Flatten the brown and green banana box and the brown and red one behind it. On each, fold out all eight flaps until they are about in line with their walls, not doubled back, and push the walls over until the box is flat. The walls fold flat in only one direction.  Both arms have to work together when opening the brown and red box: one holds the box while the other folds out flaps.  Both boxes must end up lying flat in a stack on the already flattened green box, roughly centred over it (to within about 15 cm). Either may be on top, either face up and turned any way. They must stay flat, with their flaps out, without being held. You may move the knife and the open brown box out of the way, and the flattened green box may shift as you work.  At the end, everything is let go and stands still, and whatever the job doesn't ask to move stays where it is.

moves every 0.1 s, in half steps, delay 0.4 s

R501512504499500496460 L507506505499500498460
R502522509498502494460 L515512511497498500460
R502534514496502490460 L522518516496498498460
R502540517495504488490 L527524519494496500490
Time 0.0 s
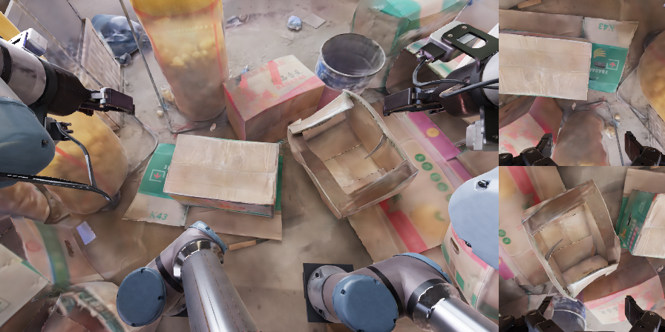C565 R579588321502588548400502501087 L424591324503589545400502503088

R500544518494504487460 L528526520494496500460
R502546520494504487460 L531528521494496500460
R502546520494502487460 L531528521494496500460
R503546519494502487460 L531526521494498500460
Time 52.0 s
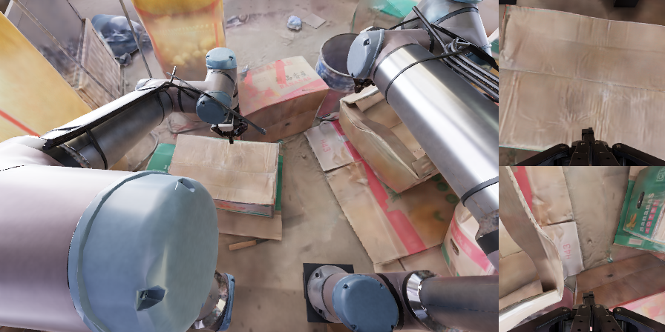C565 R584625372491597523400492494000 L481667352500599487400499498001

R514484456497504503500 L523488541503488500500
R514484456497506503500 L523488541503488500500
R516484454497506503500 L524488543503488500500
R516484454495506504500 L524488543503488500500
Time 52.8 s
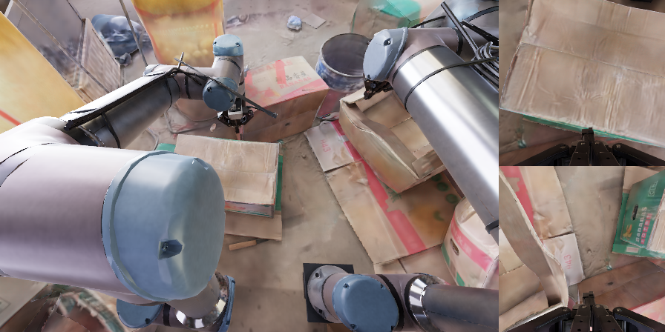C565 R587621362489597520401490498000 L486664362501599490401500488001

R514486458497504503500 L521488540503490500500
R514486461497504503500 L520490535503490500500
R511488464 L519490534503490500500
R511490467497504503500 L518492530503492500500
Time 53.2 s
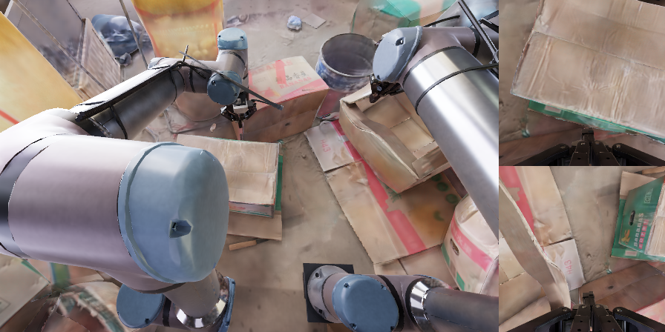C565 R589619357488598519401488500000 L489662367501600492401499483001

R511490470 L517492528503492500500
R509492474 L515494524502494499500
R507492475496504501500 L514494522502494499500
R507492478 L513494521
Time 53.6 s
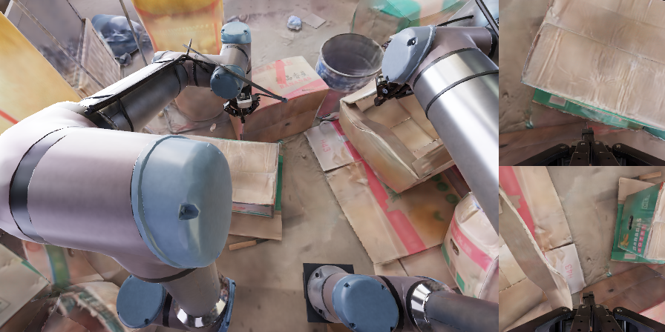C565 R591617353487598518401487502000 L491661372501600493402499479001

R507494478 L511496519500494500500
R507492481 L510496518
R507492483 L509496513
R505492485 L509496513501496502500
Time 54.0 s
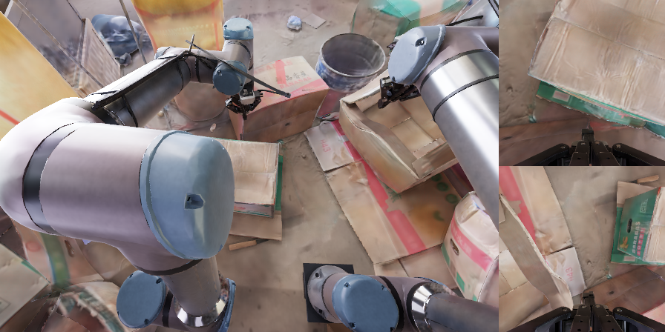C565 R592617350487598516401486503000 L493660375501600494403500477001

R505494488 L508496512
R505496488498502501500 L506498510
R504496489 L506498510
R504496489 L505498509502498499500
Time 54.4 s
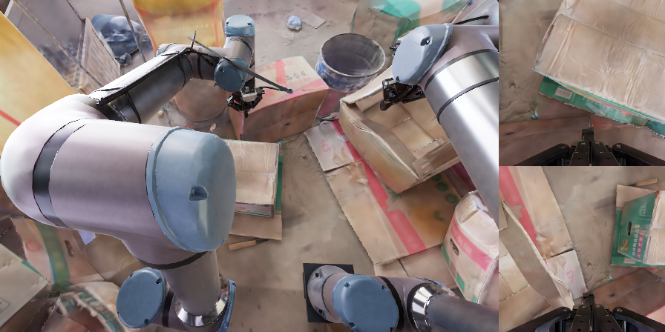C565 R592616348487598516401486504000 L494660376501600494403500475001

R504496489 L505498509
R502494490 L505498509
R502494490 L505498509502496499500
R502496490 L505498509
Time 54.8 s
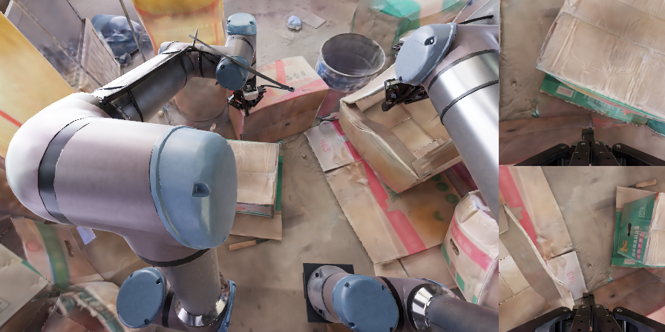C565 R593616347487598515401486505000 L495659378501600494403500474001

R504496489 L505498509
R504498489 L505498509
R504498489498502501500 L505498509
R505498490 L505498509
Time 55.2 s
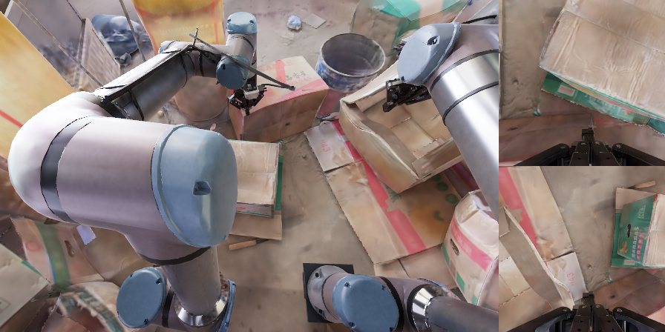C565 R593615346487598515401486505000 L495659378502600495404500473001

R503498492 L505498506500498500500
R502498493 L504500505
R502496496 L503500503
R502496496
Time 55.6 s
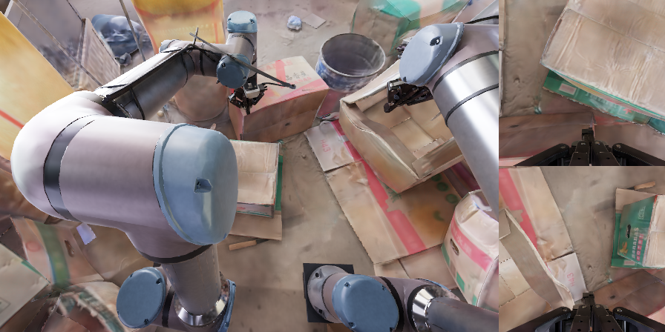C565 R593615345486598515401486505000 L495659379502600495404500472001

R500496497
hold
hold
hold
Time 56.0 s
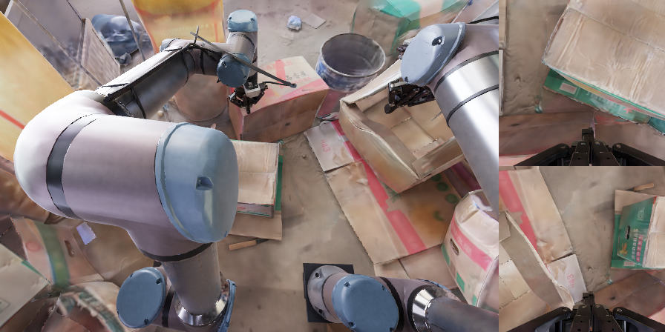C565 R593615344486598514401485506000 L496659380502600495404500472001

hold
hold
L496510501501516502536
L490518504501532502536
